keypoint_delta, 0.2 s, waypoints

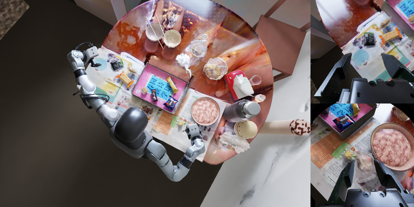R 220 1241 12, -11 74 66, 96 -8 26, 46. L -341 1166 411, 49 84 22, 37 3 -93, 72. Camera 1320, 0 99 12, 100 0 0

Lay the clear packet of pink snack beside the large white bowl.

R500489486518515486507510485 L500500500502500495498499504
